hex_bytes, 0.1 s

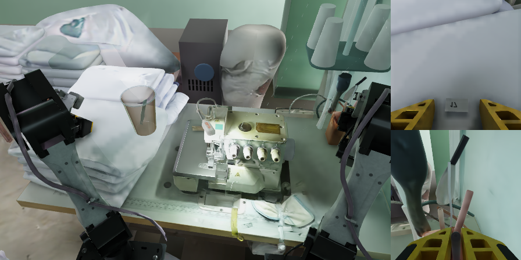R 459 551 653, 33 15 93, 94 -1 -33, 8. L -386 573 670, 40 56 73, 88 1 -48, 42. Camera 699, -3 68 73, 100 5 0

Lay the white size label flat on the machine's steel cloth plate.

800800800800800800B408008008008008008009C9
